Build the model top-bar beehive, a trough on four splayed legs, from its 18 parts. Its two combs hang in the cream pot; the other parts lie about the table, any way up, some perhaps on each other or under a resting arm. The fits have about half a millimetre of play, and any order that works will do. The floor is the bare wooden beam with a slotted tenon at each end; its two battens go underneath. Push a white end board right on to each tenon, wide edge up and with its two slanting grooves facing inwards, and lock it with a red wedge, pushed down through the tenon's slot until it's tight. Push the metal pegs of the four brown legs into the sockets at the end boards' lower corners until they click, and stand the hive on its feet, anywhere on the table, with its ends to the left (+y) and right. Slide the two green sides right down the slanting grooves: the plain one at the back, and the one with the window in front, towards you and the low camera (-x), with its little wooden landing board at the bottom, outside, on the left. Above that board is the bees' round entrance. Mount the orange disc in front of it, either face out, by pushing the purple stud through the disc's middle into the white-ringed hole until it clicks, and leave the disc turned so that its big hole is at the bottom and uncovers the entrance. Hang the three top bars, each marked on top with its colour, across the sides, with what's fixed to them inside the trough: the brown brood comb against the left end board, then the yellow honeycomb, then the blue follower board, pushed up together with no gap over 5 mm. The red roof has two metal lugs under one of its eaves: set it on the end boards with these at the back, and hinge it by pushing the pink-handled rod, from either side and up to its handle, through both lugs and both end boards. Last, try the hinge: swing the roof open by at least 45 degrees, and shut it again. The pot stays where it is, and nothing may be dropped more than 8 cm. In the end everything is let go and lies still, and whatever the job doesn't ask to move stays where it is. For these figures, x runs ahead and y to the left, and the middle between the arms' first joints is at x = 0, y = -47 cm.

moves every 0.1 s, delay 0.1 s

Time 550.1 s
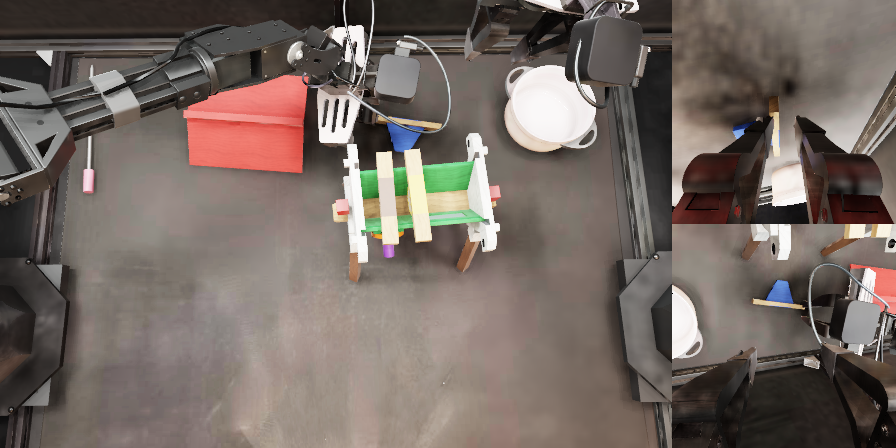C578 R541620322471595487405470494049 L513670329552585508514483598015

L502515494
L502514494
L502512494
L501514494
L502513493
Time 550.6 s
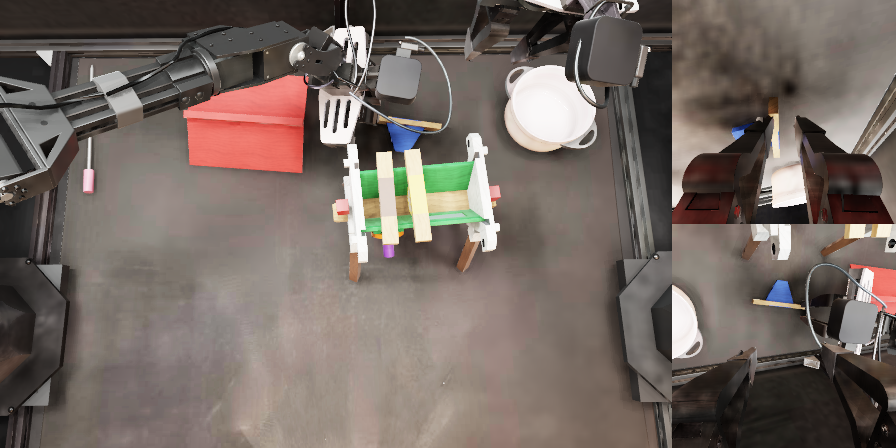C578 R541620322471595487405470494049 L513670329552585508514483598015

L501512494
L499511494
L498511496
L498510497
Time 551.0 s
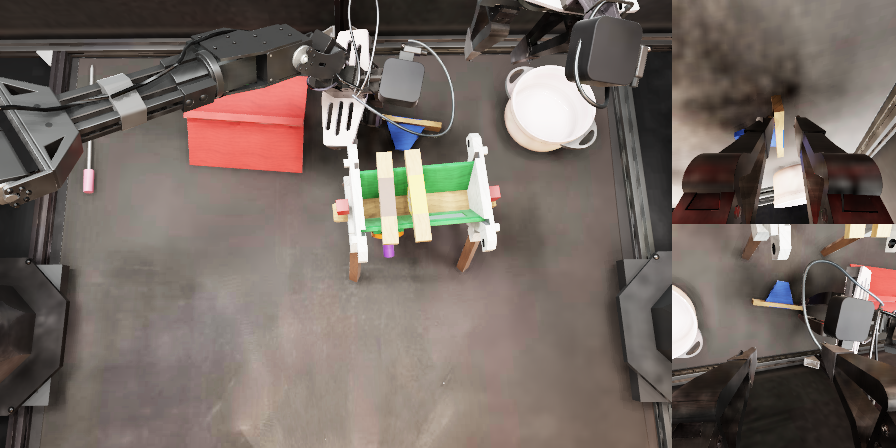C578 R541620322471595487405470494049 L514672328552585507514484598015

L498506497
hold
L500501498
hold
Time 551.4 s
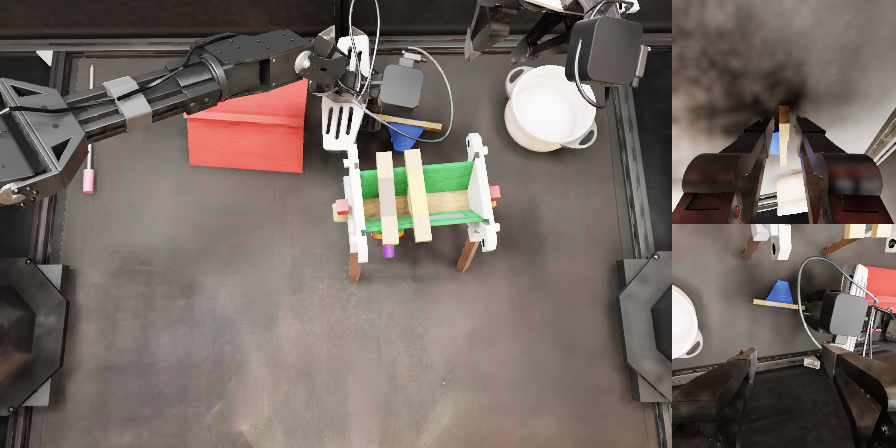C578 R541620322471595487405470494049 L514673327551586506515484598015

hold
hold
L499500500500500500484
L500500500500500500484
L500499500500500500493
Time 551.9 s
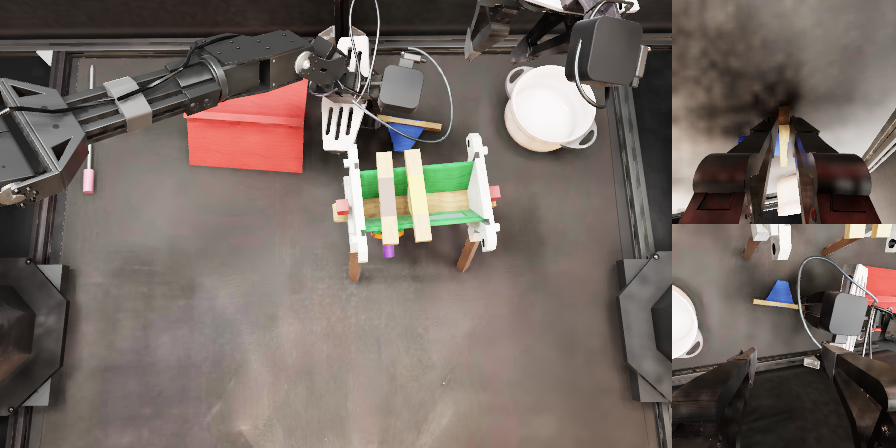C578 R541620322471595487405470494049 L514673327551586506515484598007

L500499499500500500493
L500499500500500500493
L500499501
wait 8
R499498498499506499488
R498496496497511499488
R498495493495516498492
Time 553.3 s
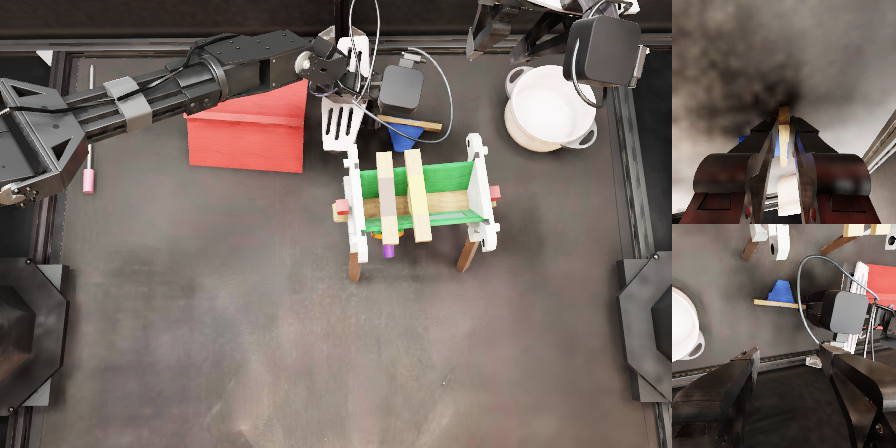C578 R541620322471595487404471501039 L514673327551586506515484598007

R497493491494518498500
R497491490494520498500
R497491490494520498500
R496490489494519499500
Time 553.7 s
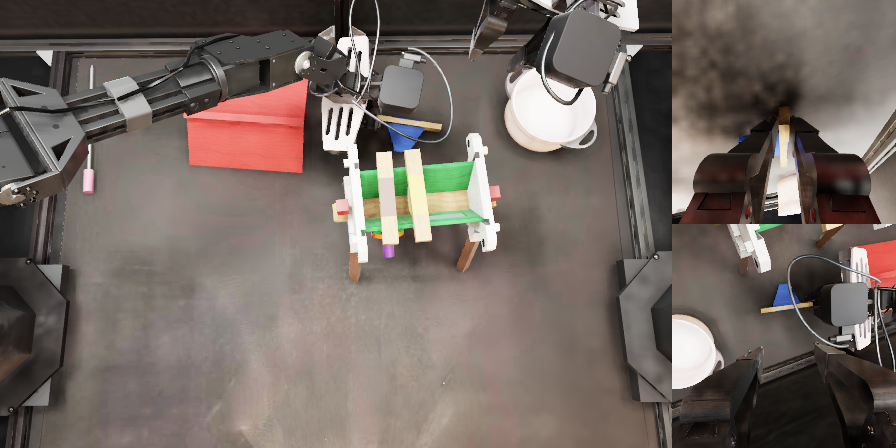C578 R540619319472595486407476527038 L514673327551586506515484598007

R497490489494519499500
R497490489493520499500
R497490489493520498500
R498491489493519498500
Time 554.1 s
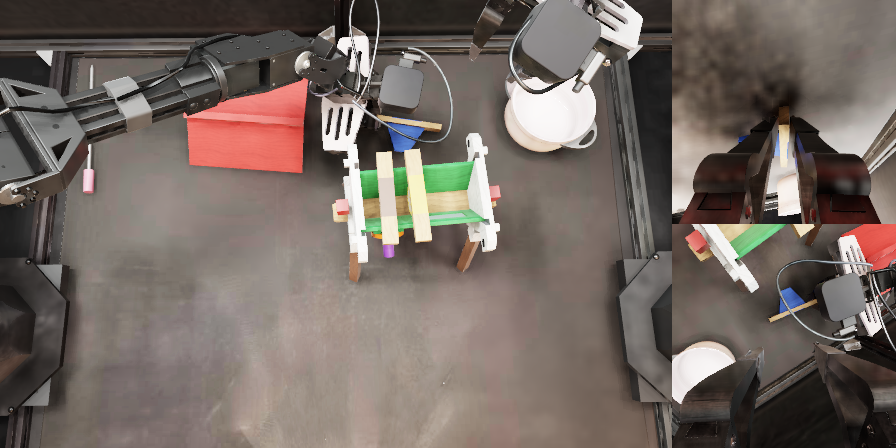C578 R540617316471595485416483552038 L514673327551586506515484598007

R497490488493519498500
R497489489494520499500
R496490488494520499500
R497490490494519499500
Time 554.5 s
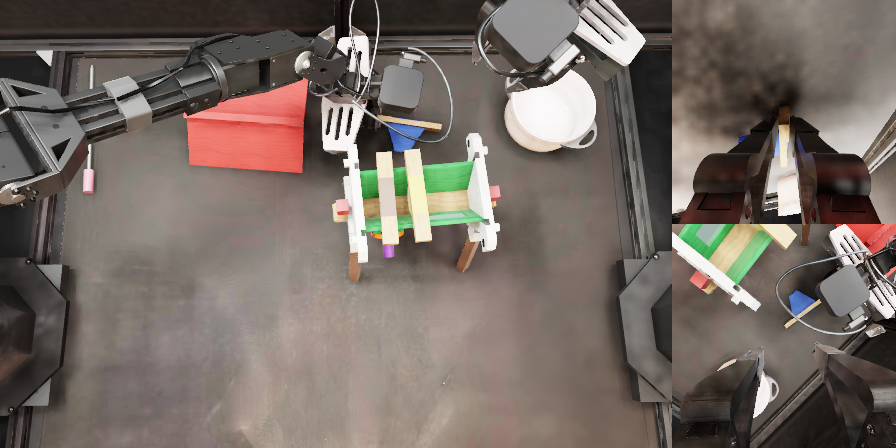C578 R539615313471594485432491573038 L514673327551586506515484598007

R497491488493519498500
R497491489493520498500
R497491488493519498500
R498491489494518498500 L499485500
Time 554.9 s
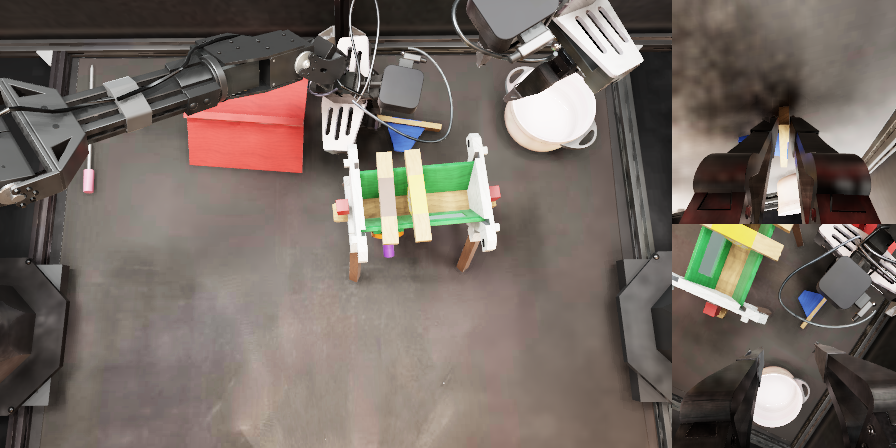C578 R538613310470594483453501588038 L514673327551586506515484598007

R498491489494518499500 L498469500
R498493491496512500500 L498468501
R498494492496511500500 L493460505
R498494492496511499500 L486456507501498497493
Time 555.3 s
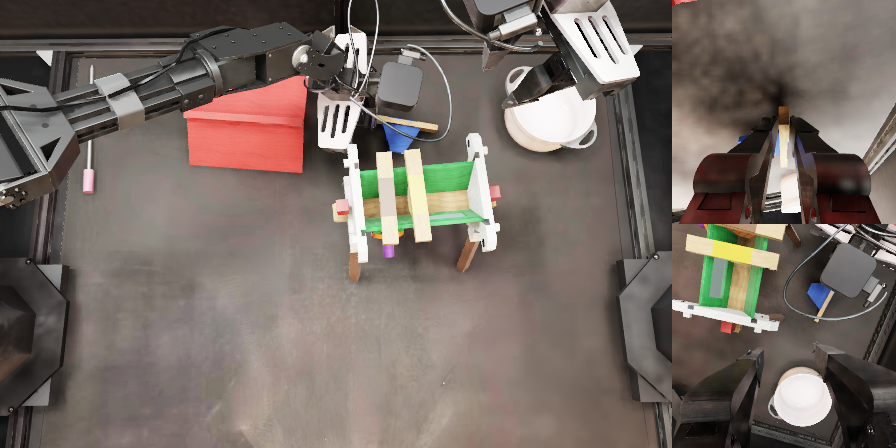C578 R538611308469594483470507595038 L512668326549587504517486598007

R499494492495512499500 L480454510501497498493
R499493491495512499500 L475457509501497498493
R498493491495513499500 L472459506501498498493
R498492491496513499500 L471460505
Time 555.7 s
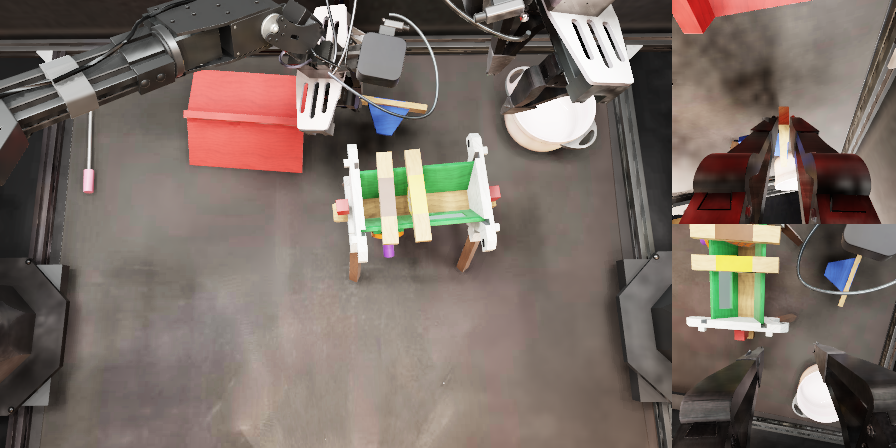C578 R538610306470594482487515598038 L504656329549587506514485598007

R498493491496513499500 L472459501
R498493491496513499500 L473460497500501498493
R499494492495512499500 L475461496500503497493
R499493491495513499500 L481459492500507495493
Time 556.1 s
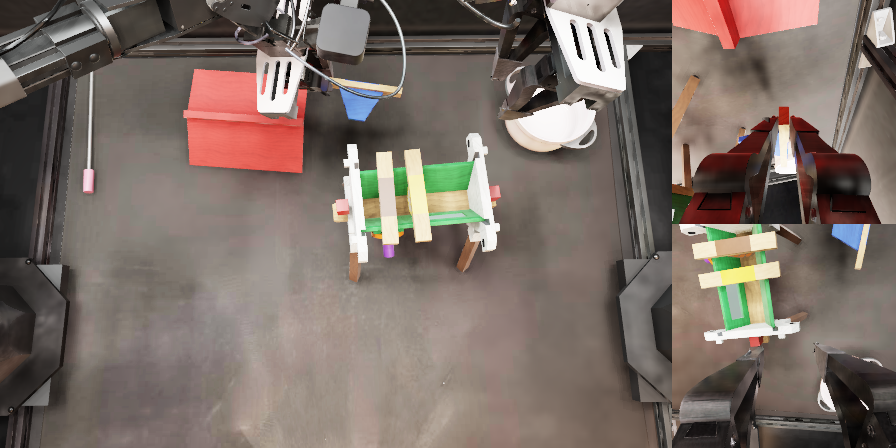C578 R537609304469593482504521598038 L494644328550586506516484597007

R499493491495515498500 L485459487500511494493
R498494492496512499500 L490464486500510494493
R498494490495513499500 L500467485500512492493
R499493490494517498500 L507468483501516491493
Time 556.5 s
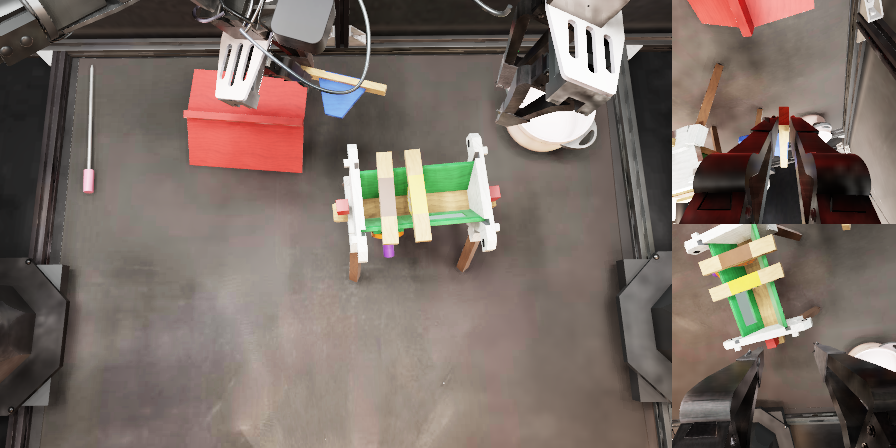C578 R537607302469593481523527594038 L490633324556583499529482594007

R499493489493519497500 L514468482501518489493
R499492489493519498500 L520465483502518487493
R499493490493519498500 L522466485502517486493
R499492489493519498500 L523469484502517487493
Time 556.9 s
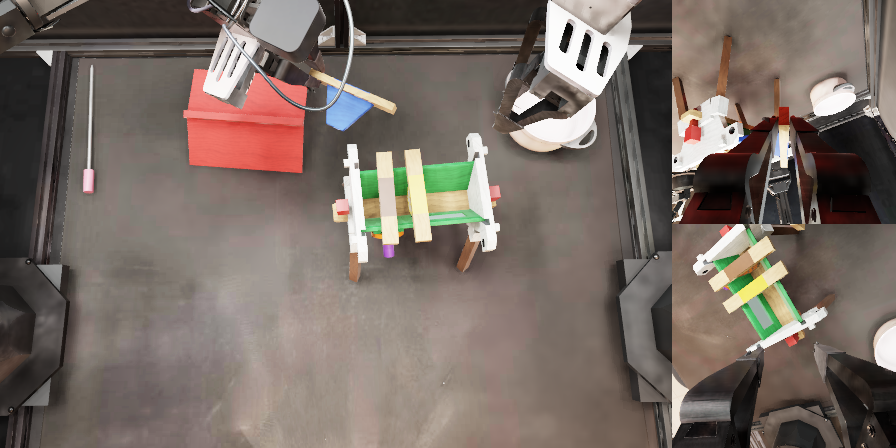C578 R536605299468593480547534582038 L495624318564576487547475585007

R499493488492518497500 L522473485502517487493
R499493488492518497500 L523476483502518487493
R500493489493518497500 L523475481502517486493
R499492490493518498500 L522476480502517486493
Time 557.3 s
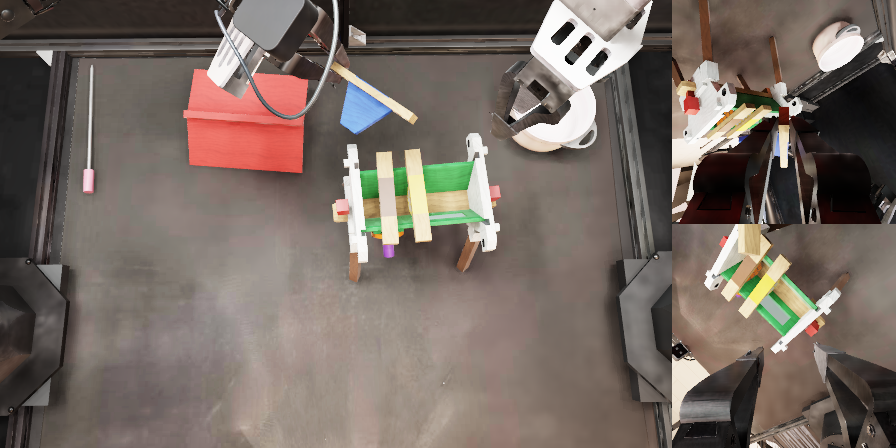C578 R536603296468592479567538564038 L502615314571566477559462572007

R500492489493519498500 L521475480502517486493
R500493489493519497500 L520475480503517485493
R500493489493518496500 L518475481503516485493
R499493489493518497500 L517474481503516485493
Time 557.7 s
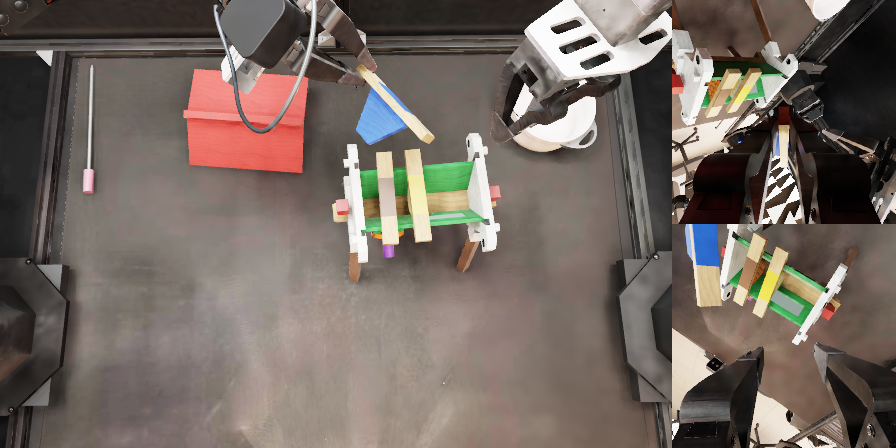C578 R536601293467592478582539541038 L507607309576556466564447556007

R500493490493519497500 L515474481503515484493
R500493490493519497500 L514474481503515484493
R501494490493518497500 L513475481503514484493
R501494490493518497500 L512476482503514484493
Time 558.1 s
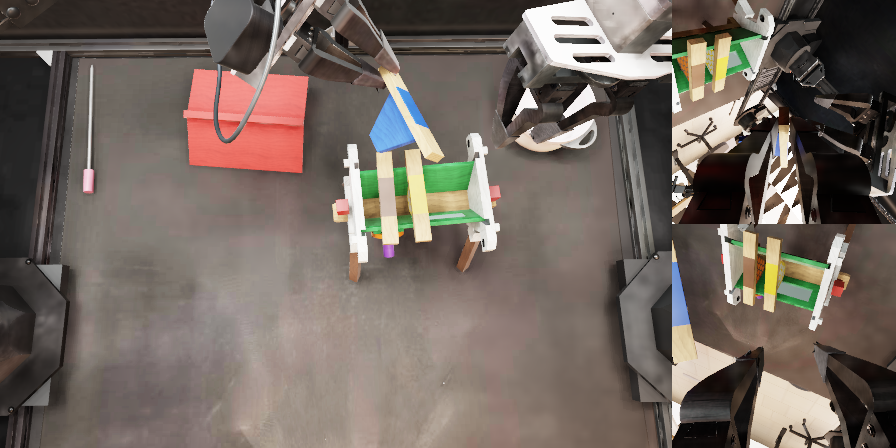C578 R536599290466591477591538515038 L511598304578544455561432540007

R500494489492518496500 L512477482503514483493
R501494490493518496500 L512478483503514483493
R501495491494516497500 L516484482502514482493
R501495492495514498500 L518489483502513482493
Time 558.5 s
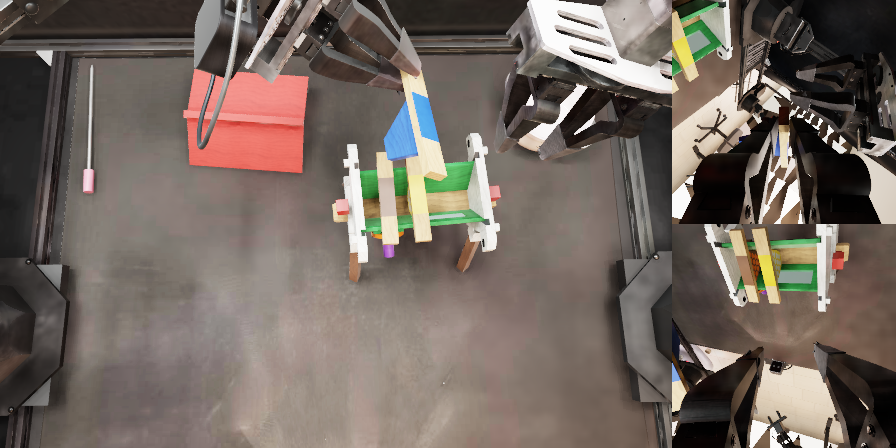C578 R536597288466591476594533489038 L515591299578532445551418525007

R501497493496511498500 L525504484499512484493
R500498495497508498500 L529515486497510486493
R500499496498505498500 L526517489496507490493
R500500498 L523520490495505494493
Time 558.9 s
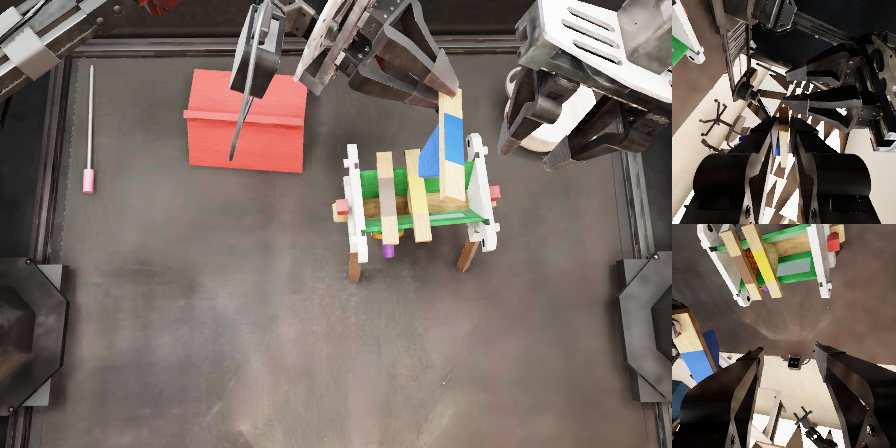C578 R536597286466591476593529476038 L524596296575520437539410518007

L521522493495503496493
L520522494495502497493
L513513495496502498493
L510510494497502499493
